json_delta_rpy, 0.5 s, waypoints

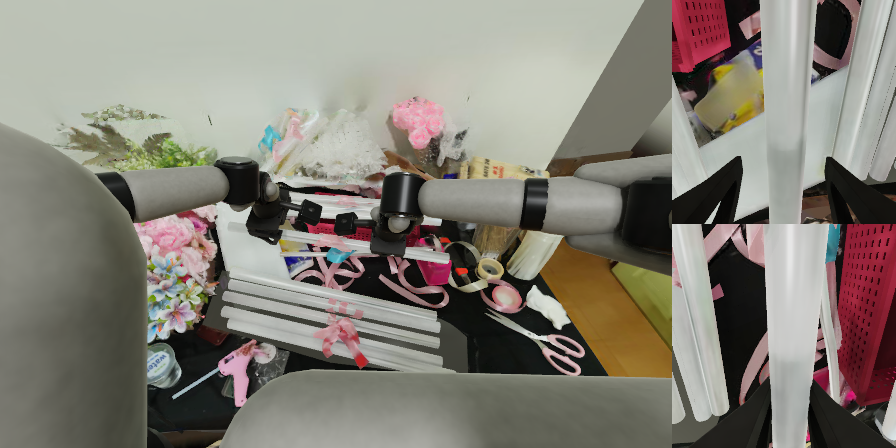R 497 -32 150, 25 0 -97, 96 -13 25, 21. L 529 213 171, 19 1 -98, -97 13 -19, 54. Base. Camera 63 59 671, 70 3 -71, 3 -100 -1

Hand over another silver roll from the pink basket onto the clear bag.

{"right": {"position": {"x": 0.1, "y": -7.9, "z": 0.0}, "rotation": {"roll": -0.5, "pitch": 0.1, "yaw": -0.8}, "grip": 0.00}, "left": {"position": {"x": 3.0, "y": 0.2, "z": -12.8}, "rotation": {"roll": 0.0, "pitch": -0.1, "yaw": 0.1}, "grip": 0.62}, "base": {"forward": -0.2, "left": -0.1, "turn_left": 0.0}}
